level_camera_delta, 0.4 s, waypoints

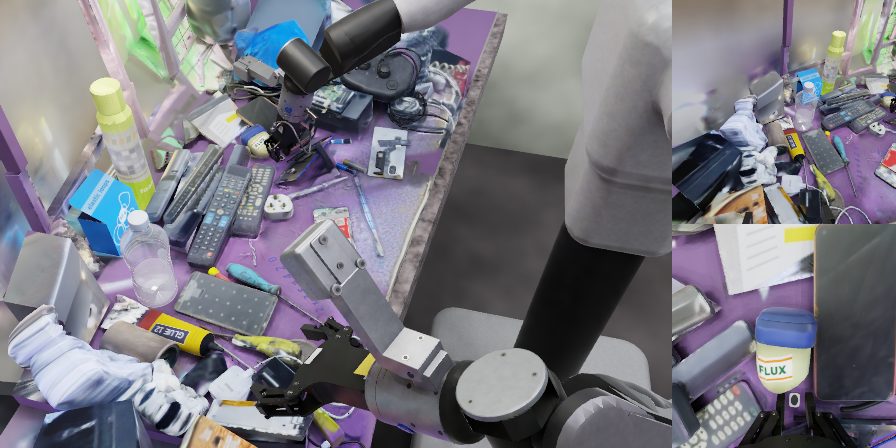R -115 801 925, -21 95 23, 72 0 69, 19. L -49 528 302, -64 59 49, 60 -1 80, 70. Camera 818, 0 74 68, 100 1 0

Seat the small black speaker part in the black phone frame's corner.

R500507500500501500501
